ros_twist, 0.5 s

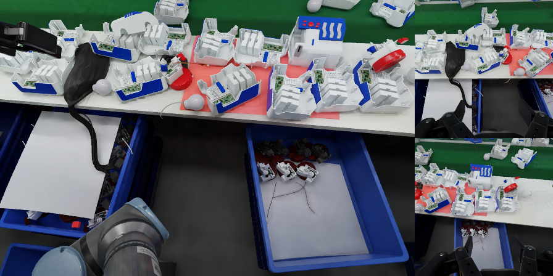R 393 -339 427, 48 8 -88, 14 -99 -2, 67. L 368 374 433, 47 3 -88, 2 -100 -2, 87. Camera 75 -10 755, 43 14 -89, 15 -99 -8

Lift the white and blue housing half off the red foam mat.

right_twist: {linear: {x: 0.156, y: 0.171, z: -0.151}, angular: {x: 0.04, y: 0.07, z: 1.03}}
right_gripper: {position: 0.068}
left_twist: {linear: {x: 0.000, y: 0.000, z: 0.000}, angular: {x: 0.00, y: 0.00, z: 0.00}}
left_gripper: {position: 0.087}
